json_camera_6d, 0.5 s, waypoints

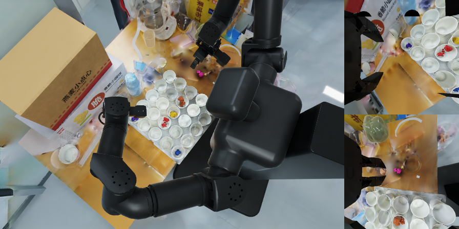R 125 -274 1227, -15 17 97, -60 76 -23, 28. L -266 57 1057, -31 30 90, 11 95 -28, 108. Camera 1184, 0 -28 -96
{"right": {"position": [0.125, -0.274, 1.227], "rotation": [0.782, 0.623, 0.013, -0.604, 0.764, -0.226], "gripper": 0.028}, "left": {"position": [-0.266, 0.057, 1.057], "rotation": [0.944, -0.008, 0.329, 0.106, 0.953, -0.282], "gripper": 0.108}}

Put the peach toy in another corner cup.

{"right": {"position": [0.011, -0.239, 1.190], "rotation": [0.844, 0.521, 0.130, -0.479, 0.840, -0.256], "gripper": 0.000}, "left": {"position": [-0.266, 0.057, 1.057], "rotation": [0.944, -0.008, 0.329, 0.106, 0.953, -0.282], "gripper": 0.108}}
